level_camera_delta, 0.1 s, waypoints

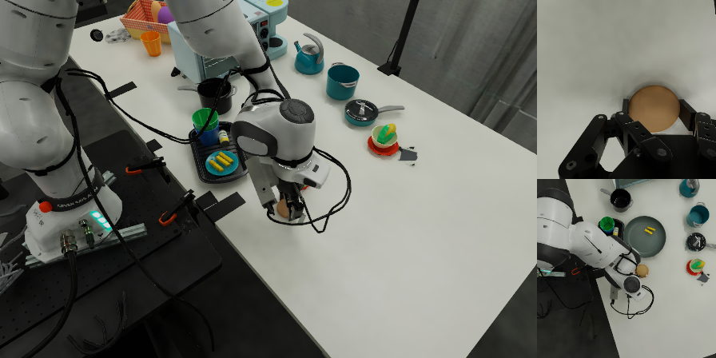R 55 782 518, 0 100 0, -32 0 95, 64. Camera 791, 0 78 62, 100 0 0

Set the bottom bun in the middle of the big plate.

R497468506500500500460
